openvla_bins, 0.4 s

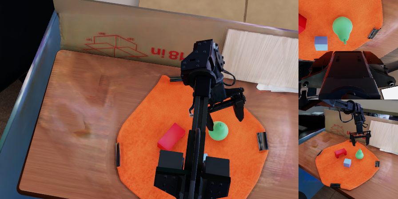R 147 38 936, 28 80 53, 95 -32 -3, 50. Camera 972, 0 -38 -92

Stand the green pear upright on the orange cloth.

128 123 119 127 128 128 254
